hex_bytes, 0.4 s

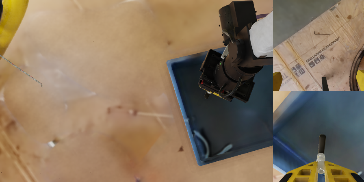R 414 1228 340, 0 100 -2, 92 0 -39, 8. L -507 632 274, 0 89 46, 100 -2 3, 94. Camera 1289, 20 95 25, 98 -21 0

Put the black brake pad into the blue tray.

8077FE894800800800FFF800800800800800800000
